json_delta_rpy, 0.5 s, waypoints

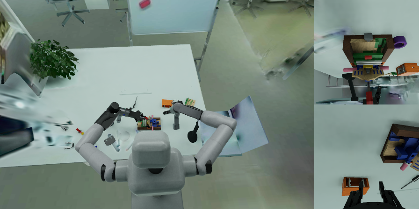R 487 -120 106, 35 23 -91, -15 97 19, 32. L 445 65 133, -4 -84 -55, 100 -4 -1, 13. Camera -170 4 1345, 51 -3 -86, -6 -100 0

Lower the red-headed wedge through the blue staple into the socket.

{"right": {"position": {"x": -0.1, "y": -0.1, "z": -0.2}, "rotation": {"roll": 0.1, "pitch": 0.0, "yaw": 0.0}, "grip": 0.47}, "left": {"position": {"x": -0.1, "y": -7.3, "z": -8.1}, "rotation": {"roll": -0.2, "pitch": 0.2, "yaw": 0.2}, "grip": 0.00}}
